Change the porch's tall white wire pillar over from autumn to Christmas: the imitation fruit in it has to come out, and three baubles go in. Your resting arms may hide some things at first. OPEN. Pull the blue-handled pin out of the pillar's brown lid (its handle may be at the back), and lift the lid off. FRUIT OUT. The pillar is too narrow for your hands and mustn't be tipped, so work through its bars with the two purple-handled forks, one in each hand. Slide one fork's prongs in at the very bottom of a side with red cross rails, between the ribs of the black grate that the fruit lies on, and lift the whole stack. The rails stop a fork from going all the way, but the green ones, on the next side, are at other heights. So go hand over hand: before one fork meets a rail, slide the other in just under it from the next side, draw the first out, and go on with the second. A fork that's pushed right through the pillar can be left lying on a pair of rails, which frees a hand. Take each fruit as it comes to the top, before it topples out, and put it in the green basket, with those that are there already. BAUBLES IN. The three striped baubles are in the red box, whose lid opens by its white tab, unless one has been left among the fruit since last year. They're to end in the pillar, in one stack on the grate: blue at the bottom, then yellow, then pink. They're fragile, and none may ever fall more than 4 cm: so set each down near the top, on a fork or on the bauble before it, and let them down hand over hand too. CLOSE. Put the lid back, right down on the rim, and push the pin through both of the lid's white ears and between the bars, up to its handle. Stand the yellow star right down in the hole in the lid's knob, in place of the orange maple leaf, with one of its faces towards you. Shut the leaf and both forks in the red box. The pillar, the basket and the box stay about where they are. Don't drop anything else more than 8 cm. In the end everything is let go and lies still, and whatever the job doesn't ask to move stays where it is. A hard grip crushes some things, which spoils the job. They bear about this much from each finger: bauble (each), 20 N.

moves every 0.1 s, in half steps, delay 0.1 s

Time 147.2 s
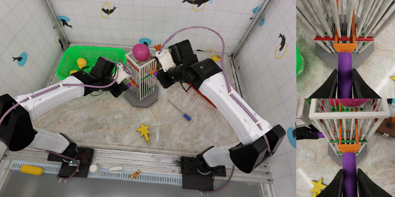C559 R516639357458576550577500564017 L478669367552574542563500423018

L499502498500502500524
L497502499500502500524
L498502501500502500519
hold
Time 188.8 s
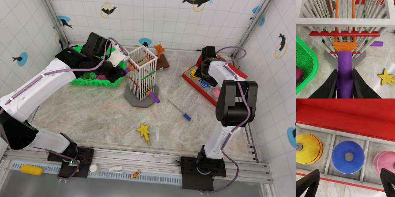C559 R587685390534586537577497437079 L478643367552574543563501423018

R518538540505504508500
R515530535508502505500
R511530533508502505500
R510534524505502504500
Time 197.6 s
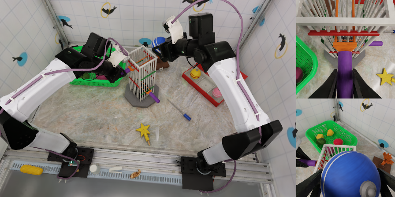C559 R515613374436548560569501573068 L478643367552574543563500422018

R456516497504476507500
R458518498501476506500
R458520498501476506500
R461520498501476506500
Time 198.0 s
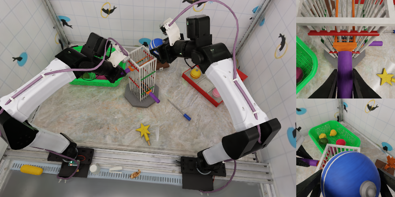C559 R512615375433547558565499576068 L478643367552574543563500422018

R462522496501478506500
R466516495500480507500
R469510496500482507500
R471506495500484507500
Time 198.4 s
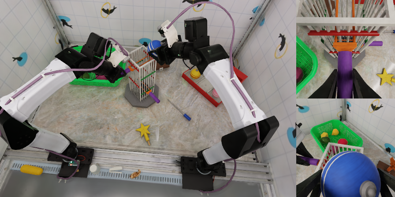C559 R511617375431546555562498579068 L478643367552574543563500422018

R473506495500486507500
R473508495497486507500
R475508494497486507500
R478508495497488507500
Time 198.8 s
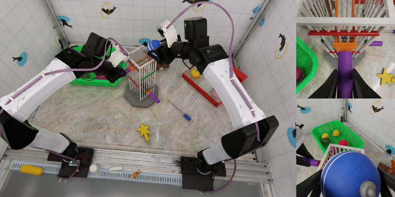C559 R510617375429545554560498580068 L478643367552574543563500422018

R485504495498490504500
R491500496499494503500
R496496498
R499496498
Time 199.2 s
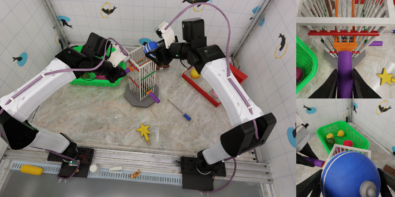C559 R507618375426545550557501582068 L478643367552574543563500422018

hold
hold
hold
R480506510494490490500
R459514521487480480500
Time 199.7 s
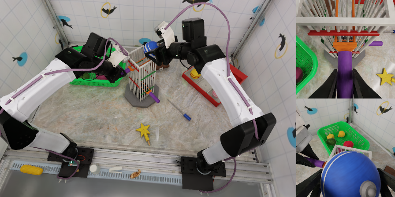C559 R507618375426544550556500583068 L478643367552574543563500422018

R446524527482472471500
R450542515477468467500
R478544491476476473500
R490542488485486483500
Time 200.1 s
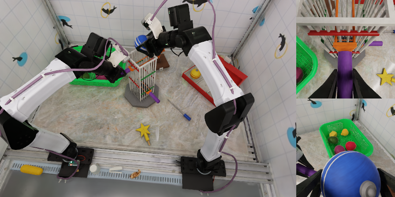C559 R497618383425552539545497589068 L478643367552574543563500422018

R498536489493494493500
R497524495
R498526497
R501516497
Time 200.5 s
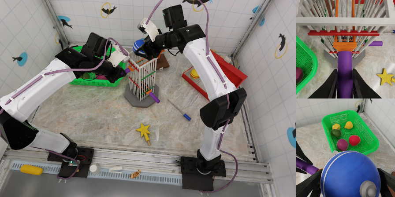C559 R496624383426558534541499591068 L478643367552574543563500422018

R502518496
R505502492
R504488488502500503500
R507482484
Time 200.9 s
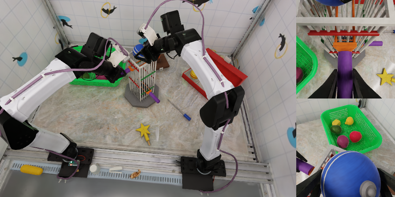C559 R495630384427560532541501591068 L478643367552574543563500422018

R507490481501500502500
R509494480498500501500
R508488483
R508484483
